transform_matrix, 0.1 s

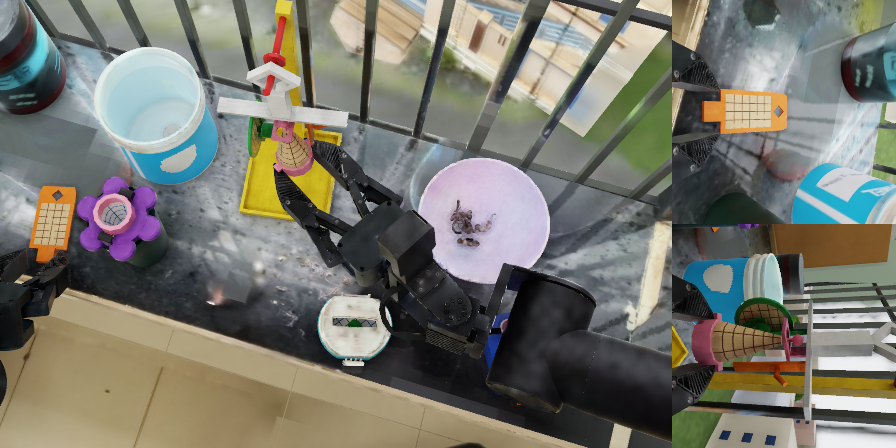R 486 11 103, 87 48 -13, 48 -87 2, 39. L 459 332 21, 58 -16 -80, -27 -96 0, 39. Camera 174 34 891, 28 -6 -96, -21 -98 0
right matrix: 0.105 0.484 0.869 0.486 0.078 -0.875 0.478 0.011 0.991 0.017 -0.129 0.103; gripper: 0.039
left matrix: 0.768 -0.268 0.582 0.459 -0.214 -0.963 -0.161 0.332 0.604 -0.001 -0.797 0.021; gripper: 0.039

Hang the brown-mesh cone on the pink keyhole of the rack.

right matrix: 0.087 0.483 0.872 0.492 0.070 -0.876 0.478 0.010 0.994 0.020 -0.110 0.101; gripper: 0.000
left matrix: 0.768 -0.267 0.583 0.459 -0.214 -0.964 -0.160 0.333 0.604 -0.002 -0.797 0.021; gripper: 0.038
